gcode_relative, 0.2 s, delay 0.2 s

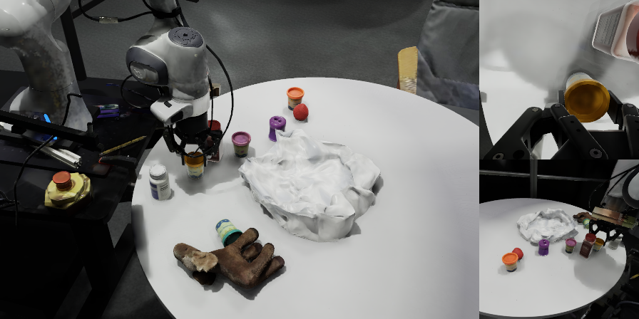R 366 -38 48, 0 0 -100, 99 16 0, 51. Camera 701 -905 906, -18 71 -68, 97 25 0

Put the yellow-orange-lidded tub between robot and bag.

G91 G1 X-0.4 Y0.6 Z-0.2 A0.0 B0.0 C0.0 S10.7
